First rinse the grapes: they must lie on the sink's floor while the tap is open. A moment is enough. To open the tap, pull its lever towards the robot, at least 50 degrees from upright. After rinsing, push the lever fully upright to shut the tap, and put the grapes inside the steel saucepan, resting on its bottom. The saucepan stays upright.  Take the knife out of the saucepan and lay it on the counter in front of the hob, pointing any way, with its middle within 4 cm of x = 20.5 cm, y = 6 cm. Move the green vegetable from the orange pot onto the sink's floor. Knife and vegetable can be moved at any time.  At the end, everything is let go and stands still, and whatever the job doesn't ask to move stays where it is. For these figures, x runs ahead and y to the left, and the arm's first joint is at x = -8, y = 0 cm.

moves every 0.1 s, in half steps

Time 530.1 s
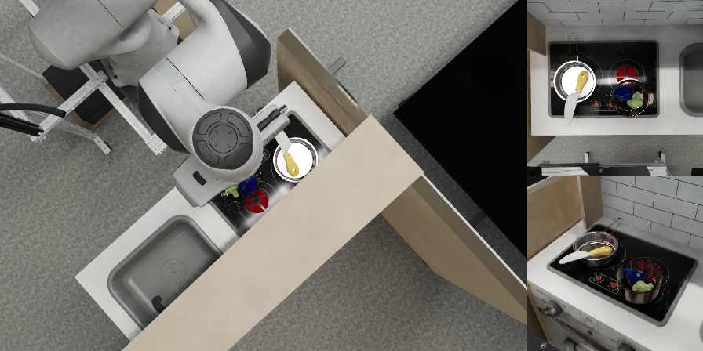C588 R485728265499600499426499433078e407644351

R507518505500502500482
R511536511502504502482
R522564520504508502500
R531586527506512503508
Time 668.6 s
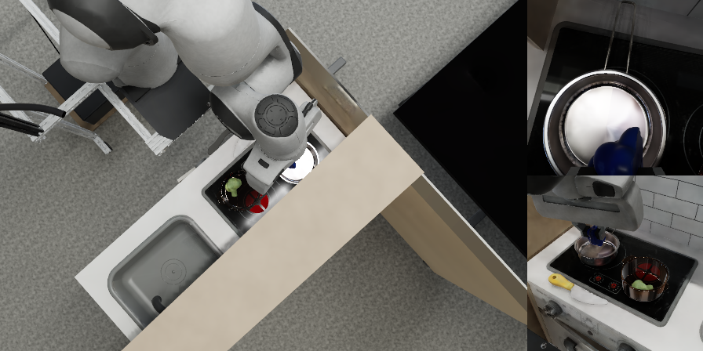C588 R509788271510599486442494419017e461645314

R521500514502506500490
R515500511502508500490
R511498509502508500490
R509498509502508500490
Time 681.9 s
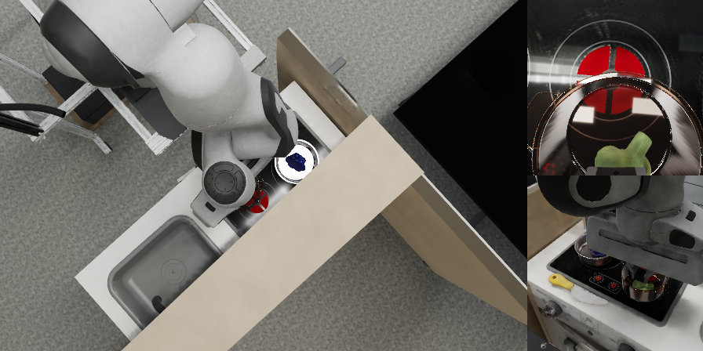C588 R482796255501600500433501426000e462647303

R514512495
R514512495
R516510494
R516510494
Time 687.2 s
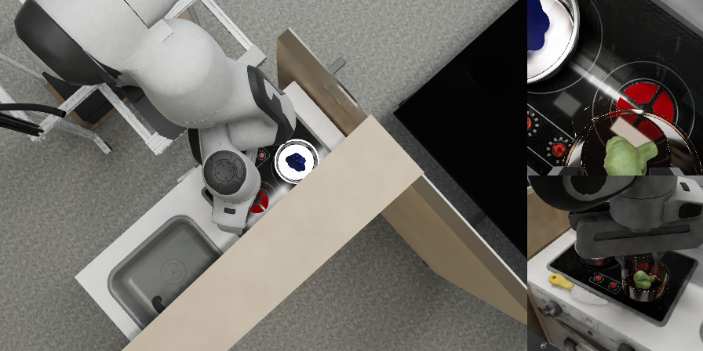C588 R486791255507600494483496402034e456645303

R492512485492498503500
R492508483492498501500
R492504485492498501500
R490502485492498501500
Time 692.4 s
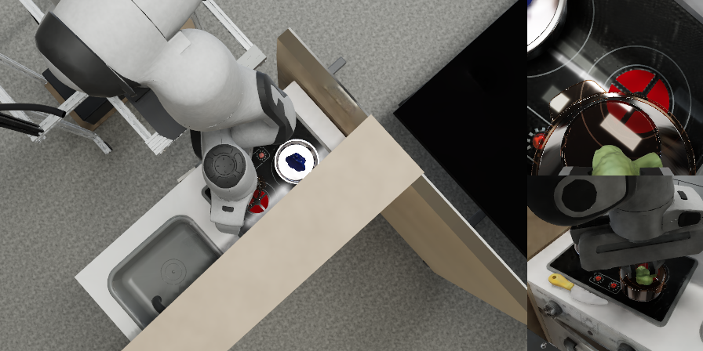C588 R483793254504599489485489402024e459647301

R486440505506506495500
R465448487508514495500
R445456473510520495500
R449468475510520495500
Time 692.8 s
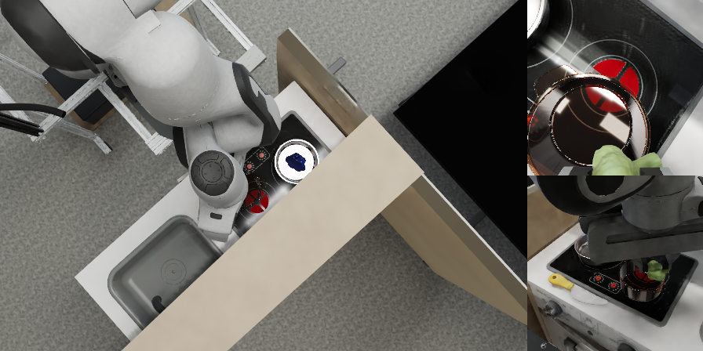C588 R478787249504599489480490403024e453643306

R446484467510524495500
R448498463510528495500
R441508454510530495500
R453510456510524495500
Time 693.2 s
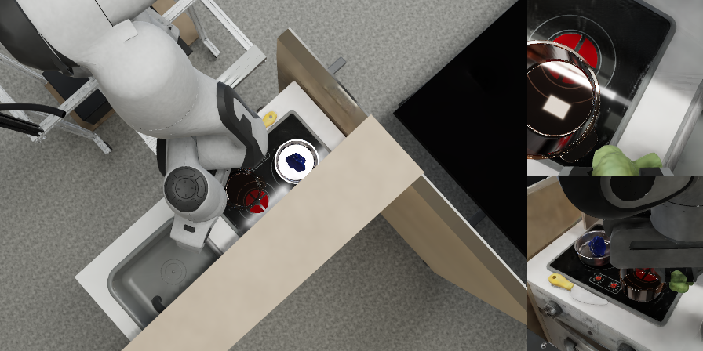C588 R467786243505599490464492407024e449643304

R453512448510524497500
R450514443510526497500
R446514437510530497500
R454514446510524497500
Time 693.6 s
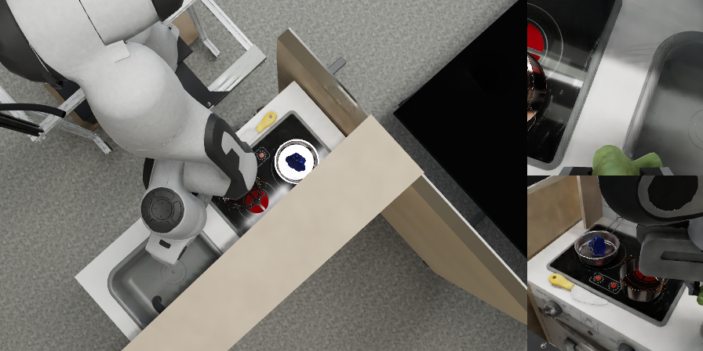C588 R459787236504599491453494412024e449644300

R452512442510526497500
R450512439510528497500
R450512439508528497500
R443516435508530497500
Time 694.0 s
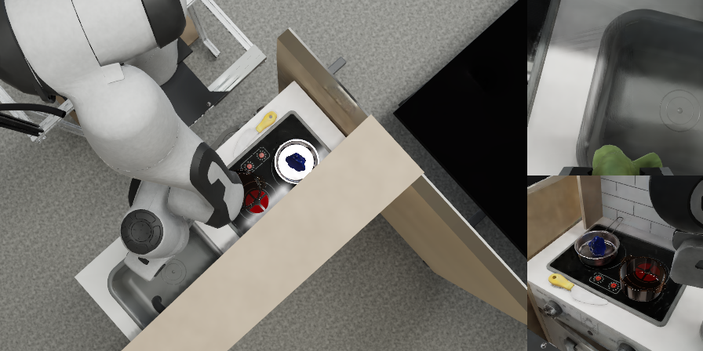C588 R451788228504600491442495419024e449646295

R439522434510532497500
R439526434510532497500
R445538435510528497500
R454550440508526497500
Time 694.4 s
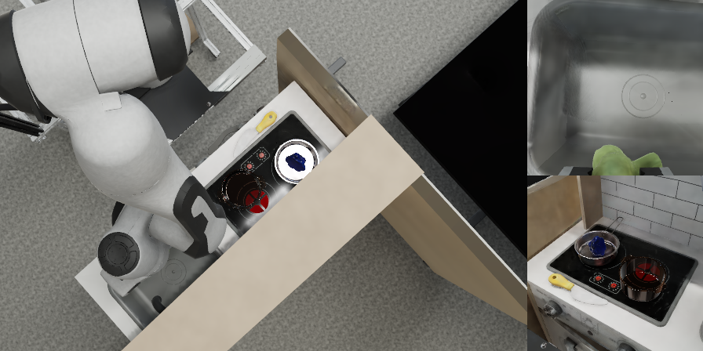C588 R441790220503600492430497428024e449649288

R473568450508516497500
R488580457508508497500
R503590466506504497500
R509588471
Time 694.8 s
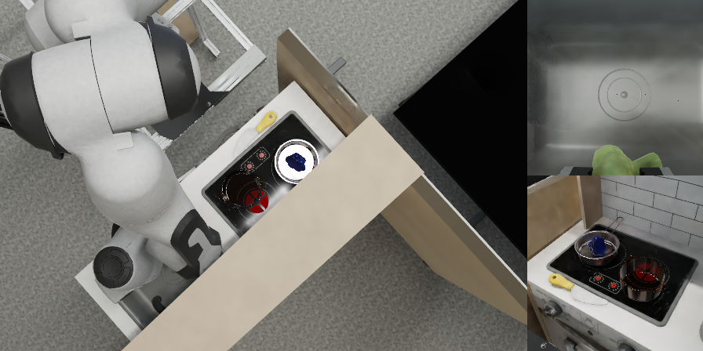C588 R438799215503600495427499432024e451656279

R510570475
R508560475
R506548475
R506542477
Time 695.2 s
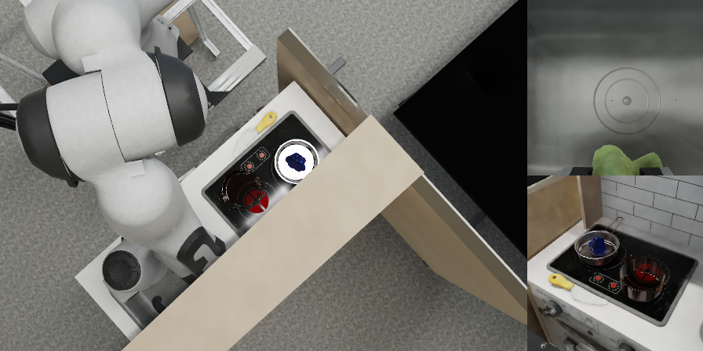C588 R439808214503600496426500432024e453663272

R504530480
R502526482
R502524482
R502522484
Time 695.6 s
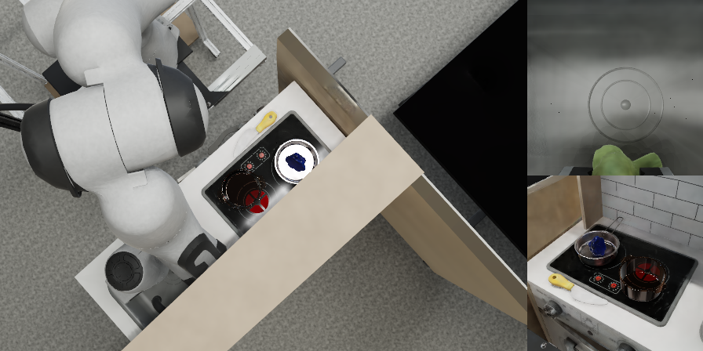C588 R439811213503600496426500432024e453665269

R500524484
R501524486
R501524486e500524480
R501518486
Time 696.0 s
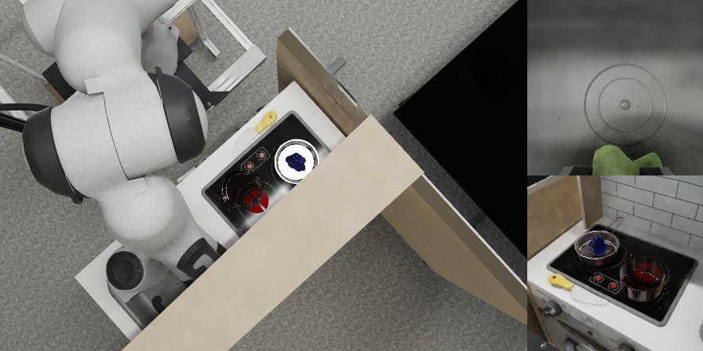C588 R439814213503600496426500432024e452667267

R502514484
R504508483498498498520
R505506485498500498520
R505504487498500498513
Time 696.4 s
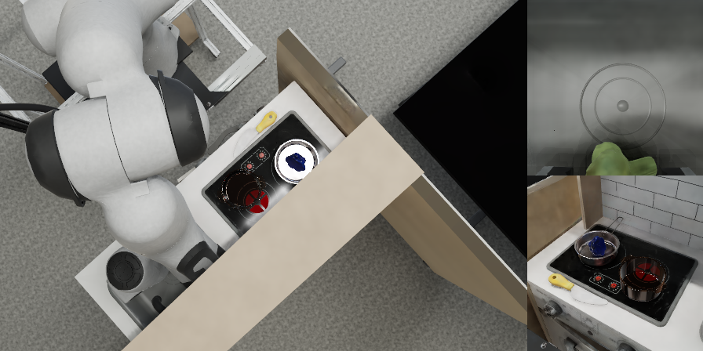C588 R439815213504600496427500432045e453668266

R505504487
R503504490
R501504492
R500502496
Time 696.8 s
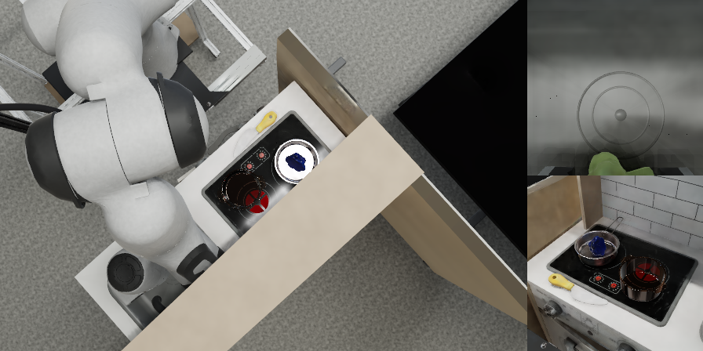C588 R439815212504600495427500432043e452669266

hold
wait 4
R498480502
R496460502
R491436507502500500527
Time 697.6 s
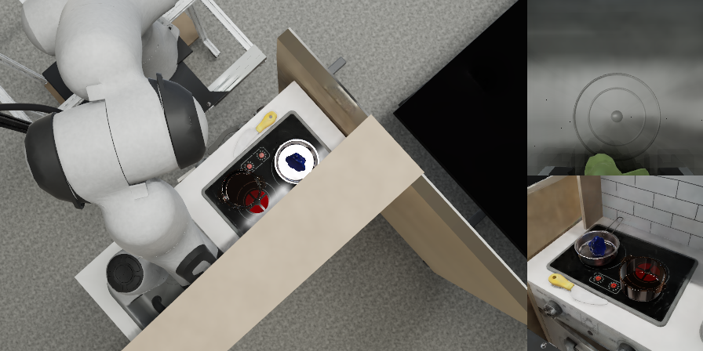C588 R439815211504600494427499432049e452668267

R489414513502500500527
R487388529504500498515
R486370544506502495500
R485356554505502493500
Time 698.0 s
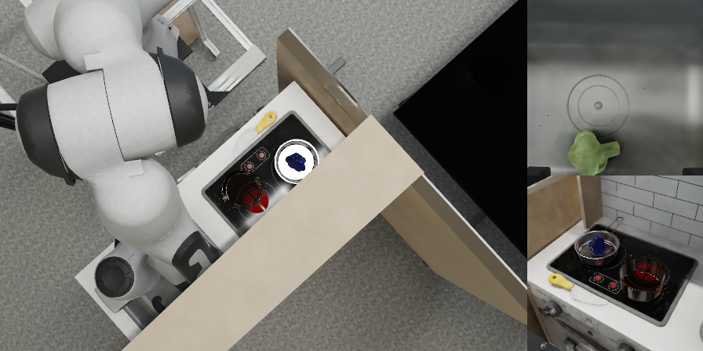C588 R435802209501600492428495431069e452660275

R488348563507502491500
R497344571507502489500
R504344578507502489500
R512368579507504487500
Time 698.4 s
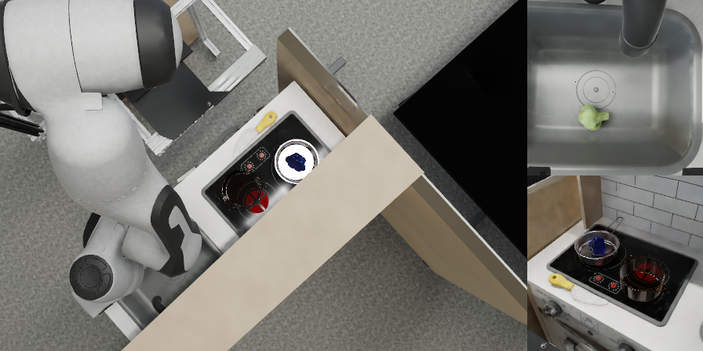C588 R431781212499600491428493430069e445647291

R518394579507504485500
R521438570509504485500
R518468559509504487500
R515490549509504491500
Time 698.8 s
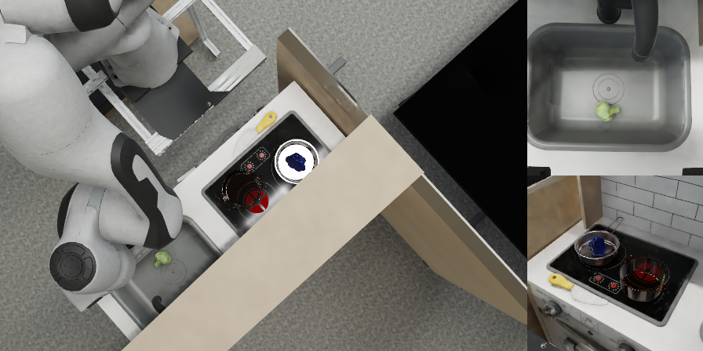C588 R432769216504599490428496431069e432640305

R512502541510502495500
R512506535510502497500
R509506533510502497500
R509502527508502497500
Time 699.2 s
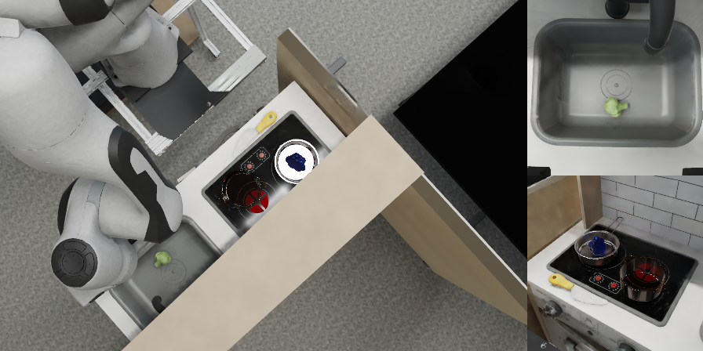C588 R433770219505600492427498431069e430640306

R504498518506502497500
R501496510
R500496502
hold
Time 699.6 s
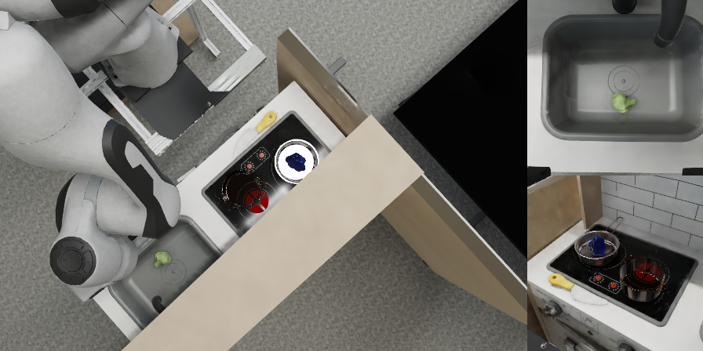C588 R434770221506600494427501432069e428639307

hold
hold
hold
hold
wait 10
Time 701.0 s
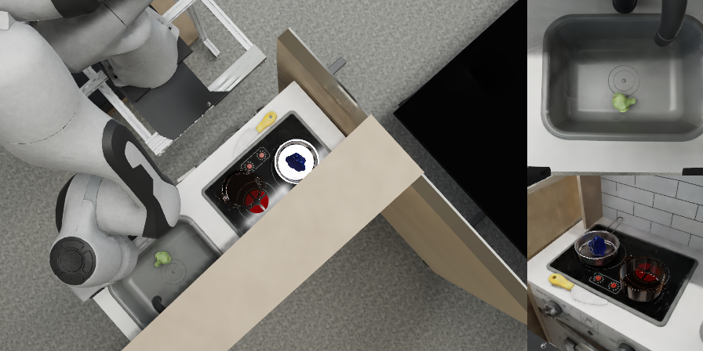C588 R433770221506600494427500432069e428639307

hold
hold
hold
hold
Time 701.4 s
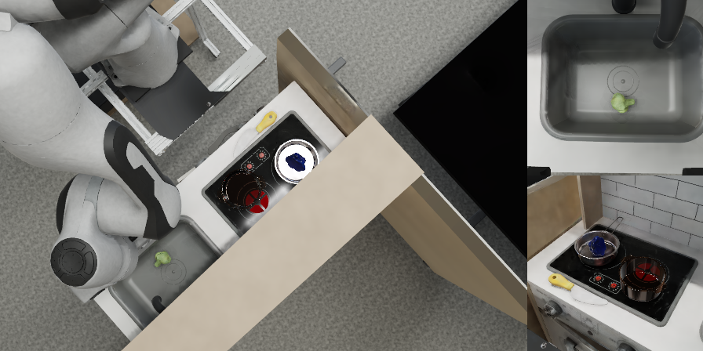C588 R434770221505600494427500432069e429639307

hold
hold
hold
hold
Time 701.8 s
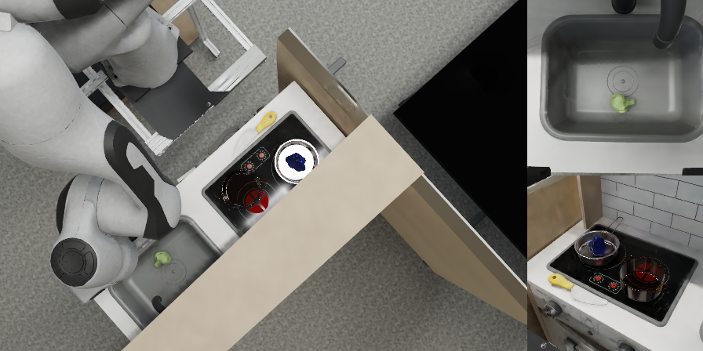C588 R434770221505600494427500432069e429639307

hold
hold
hold
hold
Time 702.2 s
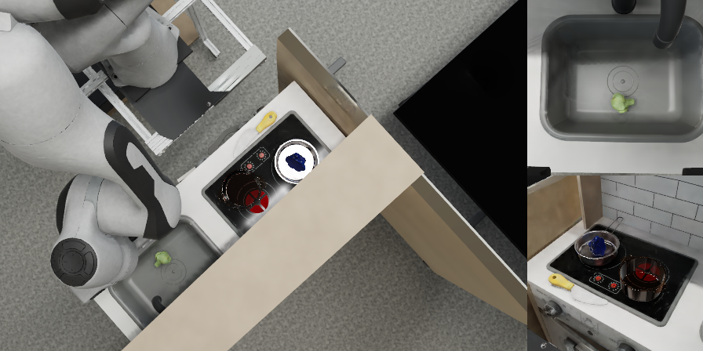C588 R434770221505600494427500432069e429639307

hold
hold
hold
hold
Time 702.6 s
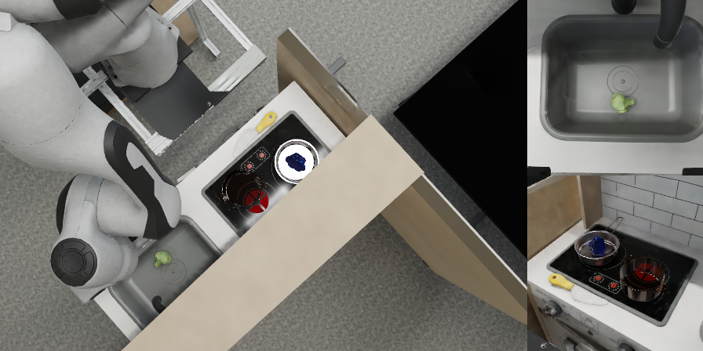C588 R434770221505600494427500432069e429639307

done
